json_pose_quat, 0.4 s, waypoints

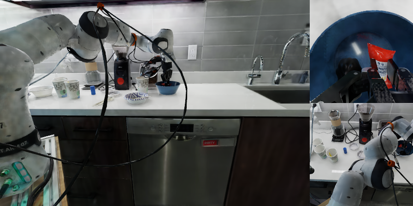R 262 -786 62, 10 -11 -99, 42 -90 14, 21. Camera -554 -136 301, 78 -52 -34, -56 -83 -2
{"arm": {"position": [0.262, -0.786, 0.062], "rotation": [0.066, 0.973, 0.218, 0.035], "gripper": 0.021}}

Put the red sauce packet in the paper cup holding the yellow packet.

{"arm": {"position": [0.279, -0.740, 0.156], "rotation": [0.049, 0.969, 0.233, 0.072], "gripper": 0.000}}
